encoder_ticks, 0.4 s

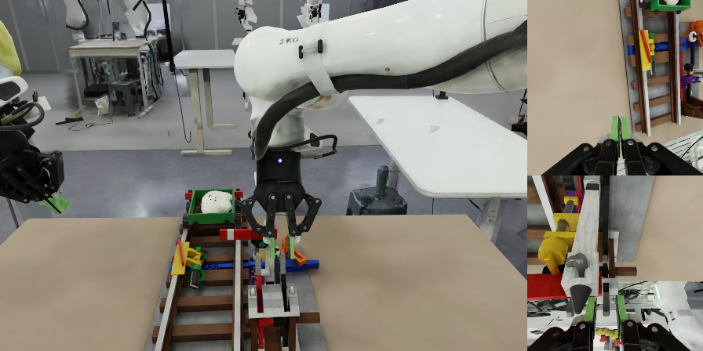R joints 4 20 35 -91 4 85 37, 412 -57 172, -46 -3 -89, 6 -100 0, 21. L joints -54 -44 45 -140 11 125 -17, 450 314 238, 21 -40 -89, -1 -91 41, 0. Camera -108 -34 557, 90 1 -43, 1 -100 -1
2092,2280,2445,1017,2096,3013,2471,21,1434,1546,2557,456,2175,3468,1854,0

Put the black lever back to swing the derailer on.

2104,2308,2442,1100,2087,2949,2483,20,1434,1546,2557,456,2175,3468,1854,0
